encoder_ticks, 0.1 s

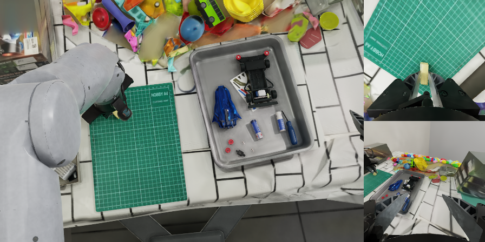R joints -14 21 -20 -112 71 1 19, 356 -385 202, 74 34 -58, 40 -92 -2, 78. L joints -9 -91 84 -70 -46 -17 -25, 451 160 16, 0 0 -100, -67 74 0, 16. Camera 155 14 997, 24 -2 -97, -9 -100 0
1889,2292,1818,769,2854,2062,2260,78,1941,1007,3001,1253,1519,1851,1760,16

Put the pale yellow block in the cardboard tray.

1889,2292,1818,769,2854,2062,2260,78,1931,1008,3001,1244,1519,1851,1760,4
